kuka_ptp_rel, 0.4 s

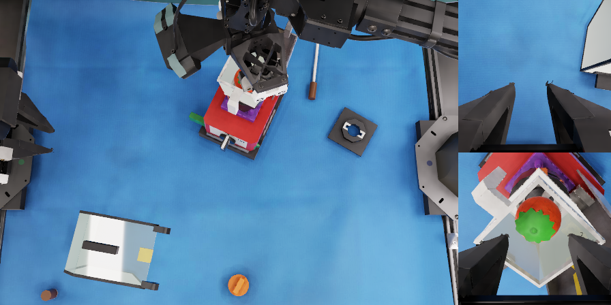R joints -14 18 -20 2 92 -34, 107 -32 225, 0 0 -100, 94 33 0, 47. L joints -7 -51 48 1 61 -6, -8 262 226, 0 -50 -87, -100 -2 1, 24. Camera -153 3 790, 22 -1 -97, 1 -100 1

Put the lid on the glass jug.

R: PTP_REL {A1 -0.39, A2 -1.96, A3 -6.60, A4 0.05, A5 8.71, A6 0.17}
R: GRIP(63.6)
L: GRIP(25.3)
